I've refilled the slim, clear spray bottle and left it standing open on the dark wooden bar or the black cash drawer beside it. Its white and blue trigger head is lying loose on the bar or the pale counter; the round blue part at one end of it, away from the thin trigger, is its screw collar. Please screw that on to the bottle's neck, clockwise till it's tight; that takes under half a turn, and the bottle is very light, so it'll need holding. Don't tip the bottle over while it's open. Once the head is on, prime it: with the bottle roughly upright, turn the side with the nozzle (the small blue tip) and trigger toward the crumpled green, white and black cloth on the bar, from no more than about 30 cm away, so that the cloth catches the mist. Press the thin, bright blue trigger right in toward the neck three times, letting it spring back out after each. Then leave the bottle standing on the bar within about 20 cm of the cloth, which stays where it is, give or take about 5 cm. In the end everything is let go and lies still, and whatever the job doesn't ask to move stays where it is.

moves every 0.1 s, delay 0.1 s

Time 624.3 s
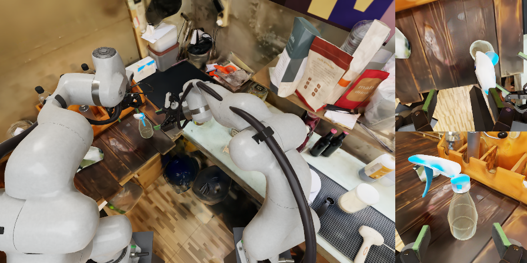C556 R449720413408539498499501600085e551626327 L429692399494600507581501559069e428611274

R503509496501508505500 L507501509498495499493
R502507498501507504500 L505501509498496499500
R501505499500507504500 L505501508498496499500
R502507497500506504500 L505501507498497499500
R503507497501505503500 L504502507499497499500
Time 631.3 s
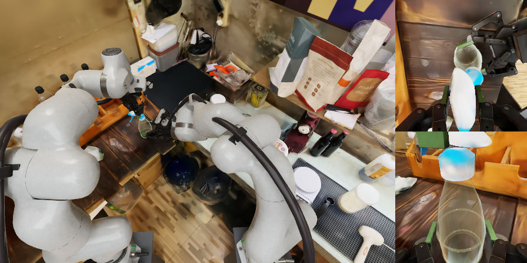C556 R433734414406525524525500597063e539635331 L430709413501600499577499436035e421613298

L500504505499519500490
L500504505500519500490
L500503505500520500490
L501504505500520500490
L501505505500520500490
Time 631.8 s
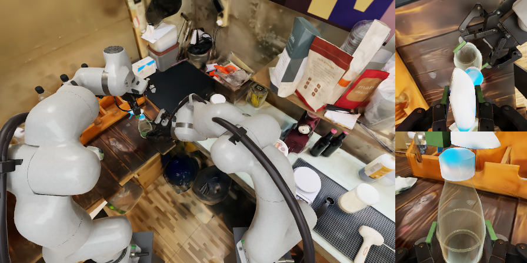C556 R433734414406525524524500597063e539635331 L430709415500600499548499412035e421614301

L501505505500520500490
L502505504500519500490
L502505504500519500490
L502504504499520500490
L502504504499520500490
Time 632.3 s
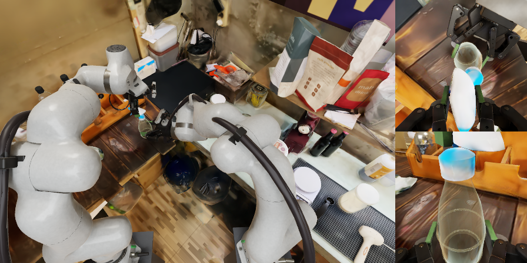C556 R433734414406525524524500597063e539635331 L431709417500600499514499401035e420614303

L503504504499520500490
L503504504500520500490
L504503503500520499490
L504503503500519499490
L504504503500519500490
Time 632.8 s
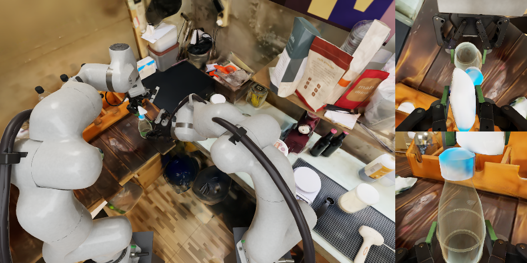C556 R433734414406525524524501597063e539635331 L432709419499600498477498403035e420615305

L504505503500521500490
L500500500500500500490
L500500500500500500490
L501499500500504500490
L501500500500504500490
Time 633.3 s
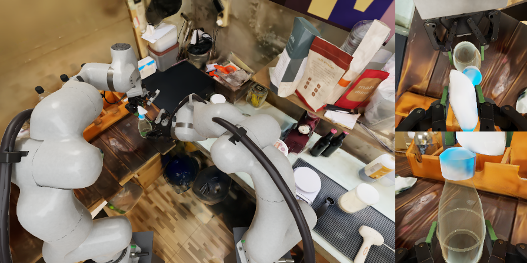C556 R433734414406525524524500597063e539635331 L432709419498600498462498407036e420615305

hold
hold
L501499500500500500540
L501499500500500500540
L501487500500493498540
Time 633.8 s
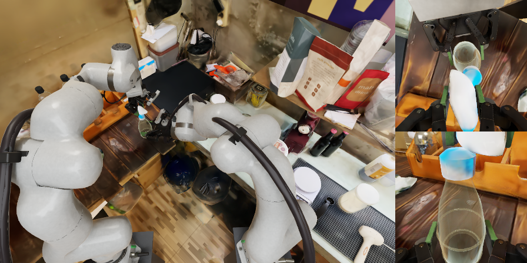C556 R433734414406525524524500597063e539634331 L433709419498600498461498408040e420615305

L500474500499486496540
R501500502 L498466497498483494533
R501500502 L497469494498482494524
R501500502 L496478492499481494516
R501500502e495500497 L495482491500482494507
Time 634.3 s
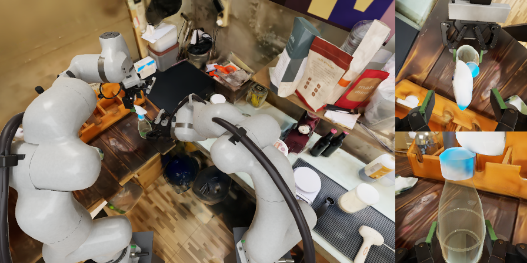C556 R432734414406525523524500597063e538634331 L432697419507600497487498401082e420614302

R495494496500496500490e495500496 L493487488500482494500
R488488491500490500490 L492492485500482494500
R483487486500485501490 L490497483501482494500
R483490489500484501490 L489499483502482494500
R483497487500484501490 L489501482502481494500
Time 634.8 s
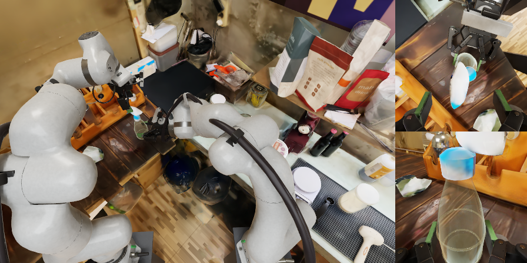C556 R428731409404525509509500600063e537635331 L428692413518598502520498402086e420612294

R482498488500484501490 L490501483503481494500
R482496488500484501490 L490500484503482495500
R483497488499484500490 L489500483503482495500
R482497488500484500490 L489499483504482495500
R482496488500484500490 L489500483504482495500
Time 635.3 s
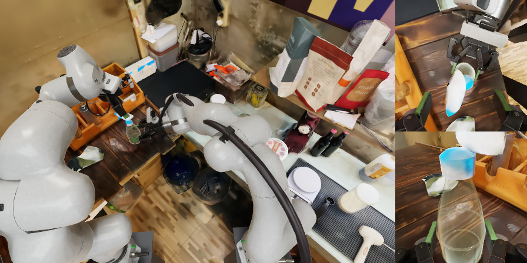C556 R419732401405524481481501598063e534642336 L422692405525596513552499414086e423610280

R482497487500484500490 L490500482504481496500
R483498488500484500490 L490500483504481496500
R484497489500485501490 L489500484505482496500
R485497490500486501490 L488501483506482496500
R488498492500488500490 L488500483506482497500
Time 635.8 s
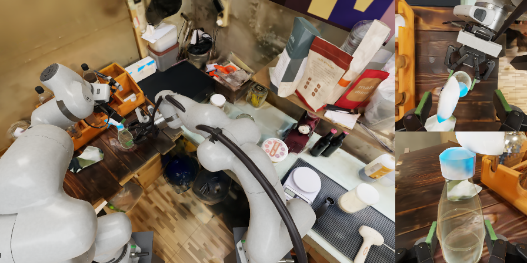C556 R411732394414524456454501589063e529652340 L417692398525592529577499436086e429611265

R488499493500490500490 L489501482505481497500
R490500494500492500490 L490501484505481497500
R492501494500492500490 L490502485506482498500
R494501496500494500490 L491503486506482499500
R494500497500495501490 L491504486506481499500
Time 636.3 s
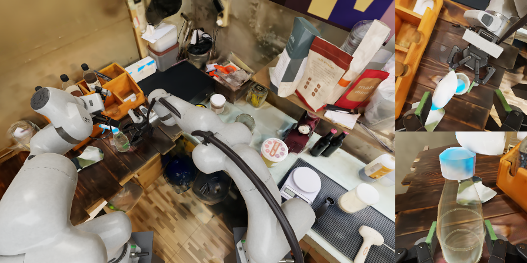C556 R407733389422524443441501581063e525662344 L411693390517588545594500466086e436616250

R495501498500496501490 L492506489506481499500
R496502498500496500490 L493508490506482500500
R496501499 L494509491506482500500
R497503498501498500490 L494509491506481500500
R498503498 L495511493506481501500
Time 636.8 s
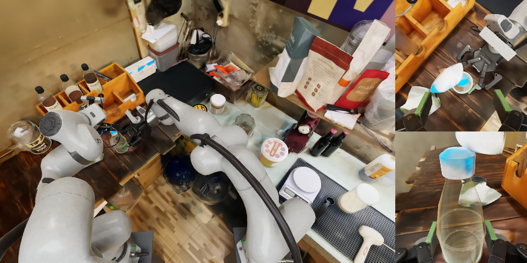C556 R405734388425524438437501577063e524668345 L407696386501582557600500499086e444622241

R499502499 L496512495506482502500
R500502500 L498508497504489501500
R500502500 L498507497503491501500
R500502500 L498505498503490500500e517508501
R500502500 L498507498502491502500e520509502
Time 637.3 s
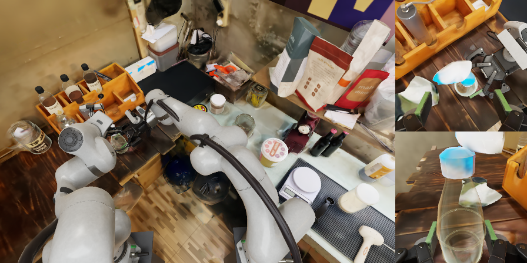C556 R404734388425523438436501577063e523669345 L406701384486578561597500523086e451627238

R500502500 L498506498502493501500
R500502500 L498505499503492501500
R500502500 L499505499502494501500
R500502500 L499506499501495501500
R500502500 L498503499502494500500
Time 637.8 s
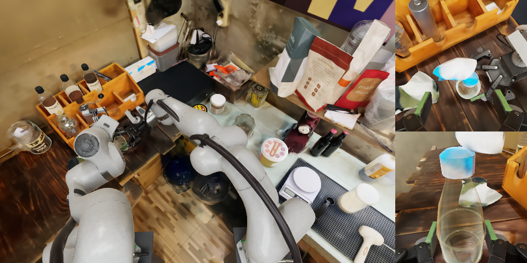C556 R404734388425523438436501577063e523669345 L405704384477575561594501535086e458629240

R500502500 L499503499502496501500e513507502
R500502500 L499502499e510506501
R500502500 L498499499
R500502500
R500502500
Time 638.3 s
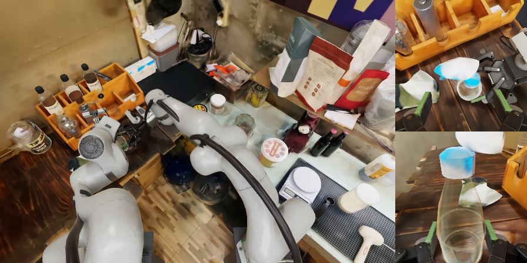C556 R404734388425523438436501577063e523669345 L405705384474574562592501538086e461631241

R500502500
R500502500 L499499499
R500502500 L499500499
R500502500
R500502500
R500502500
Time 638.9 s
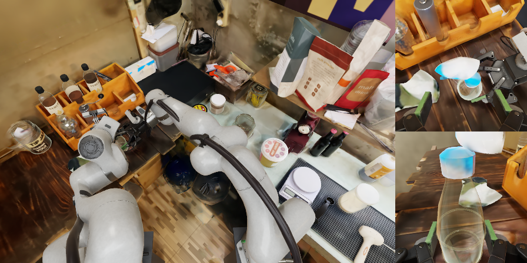C556 R404734388425523438436501577063e523669345 L405705384473574562592501539086e460630242

R500502500
R500502500 L495508506
R500502500 L491517512500502500500
R500502500 L490522516
R500502500 L493518517
R500502500 L498512514
R500502500 L497511510
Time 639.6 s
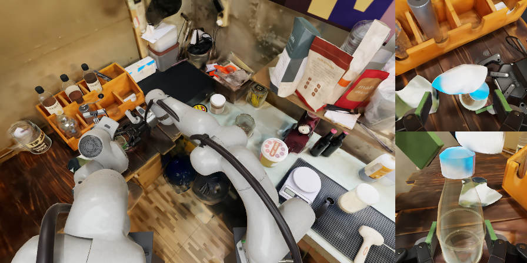C556 R404734388425523438436501577063e523669345 L401712389474574562593501537086e451620255

R500502500 L498509508
R500502500 L498506506
R500502500 L499502503e501499508
R500502500 L499502502e503500505
R500502500 L504500501500500500460
